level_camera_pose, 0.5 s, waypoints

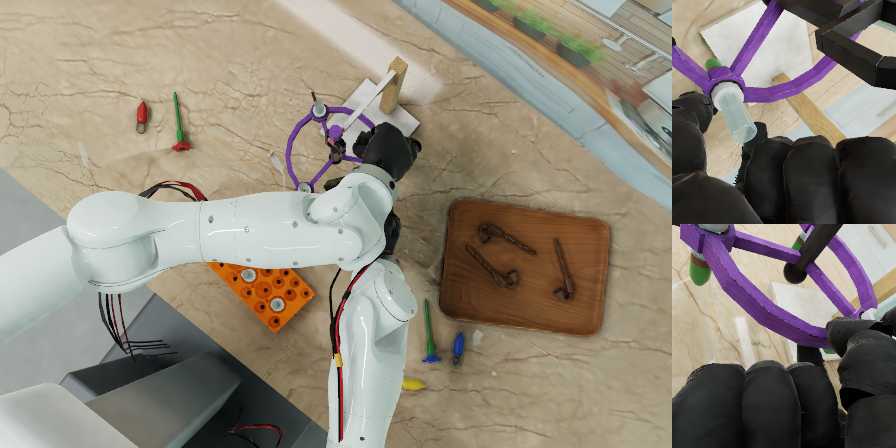R 60 1190 182, -14 0 99, 0 -100 0, 12, tips -22 -121 185, -7 -145 193, -24 -119 109, -11 -114 98, 0 -120 88. L 87 1155 230, -13 99 6, 38 -1 93, 35, tips -47 131 201, -37 168 196, -32 128 106, -16 126 95, -5 130 83. Camera 1292, 0 99 11, 100 0 0
R515797295486500599500400500012t500500500i500500500m500500500r500500500l500500500 L522789307487599506538499593035t500500500i500500500m500500500r500500500l500500500

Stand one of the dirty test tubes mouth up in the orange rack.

R515797295486500599500400500000 L522789307487599506538500592000t512510497i509487494
